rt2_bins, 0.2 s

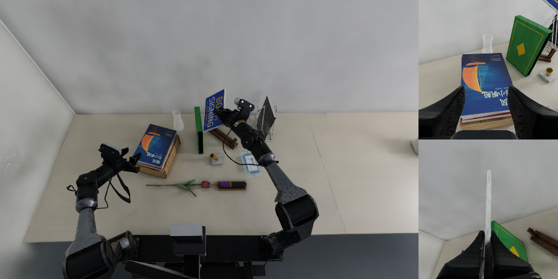R 472 -95 348, 84 41 -35, 9 -75 -66, 6. L 326 275 256, 79 -38 -47, -43 -90 1, 55. Camera -100 -24 1043, 53 -2 -85, -2 -100 1

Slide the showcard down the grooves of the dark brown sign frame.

0 143 119 109 84 133 153 255 128 128 128 128 128 128 112
